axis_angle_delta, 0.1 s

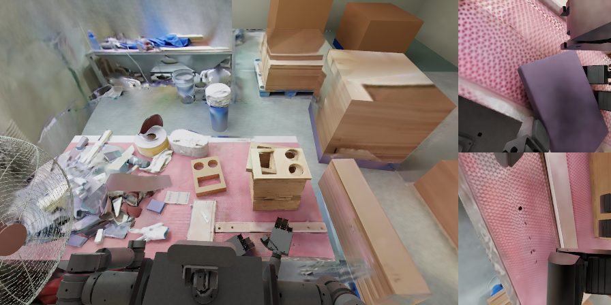R 315 -303 111, 24 -5 -97, -63 75 -20, 103, tips -60 -37 150, -92 -155 147, -67 -173 144, -6 -90 64. L 249 -115 23, -5 -6 -100, 85 -53 -1, 58, tips -56 82 128, -78 163 130, -45 167 129, -11 105 32. Camera -100 -66 1216, 67 3 -74, 5 -100 1

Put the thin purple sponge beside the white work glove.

right position: 0.0 -0.2 0.0; rotation: 0.55 0.02 0.84 0.3; gripper: 10.6; thumb: 0.0 0.0 0.0; index: 0.0 0.0 0.0; middle: 0.0 0.0 0.0; ring: 0.0 0.0 0.0
left position: -0.1 0.0 1.5; rotation: -0.53 0.85 0.00 0.6; gripper: 5.5; ring: 0.0 0.0 0.1
